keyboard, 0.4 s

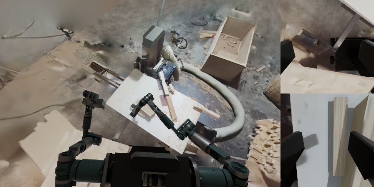R -39 1097 396, -21 97 15, 56 0 83, 55. L -349 1057 406, 2 100 3, 100 -2 -7, 80. Camera 1239, 0 89 46, 100 0 0

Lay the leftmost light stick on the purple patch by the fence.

R> d12 f24 w5 x13
